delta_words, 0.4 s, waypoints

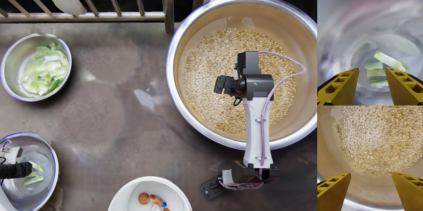R 219 837 246, 0 97 24, 97 6 -24, 89. L -691 1045 -48, -3 100 4, 100 3 8, 56. Camera 1083, -7 97 22, 100 7 0

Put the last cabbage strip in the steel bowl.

R right 0 tipaway 0 open 1 L right 3 up 56 near 3 tipaway 3 tipleft 4 open 3
